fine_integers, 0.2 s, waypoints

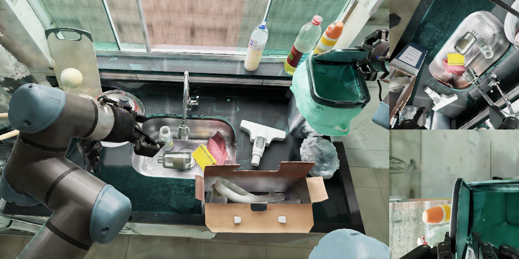R 766 -453 577, 74 0 -67, -67 0 -74, 33. L 474 139 562, 32 -43 -84, 80 60 0, 88. Camera 185 15 1135, 47 2 -88, 5 -100 0
76615,-45321,57684,-17294,17243,-7743,3350,47396,13938,56198,11664,23392,-3378,8760

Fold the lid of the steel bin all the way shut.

74592,-45404,56186,-16861,16831,-8170,3396,47401,13932,56218,11662,23392,-3376,8759
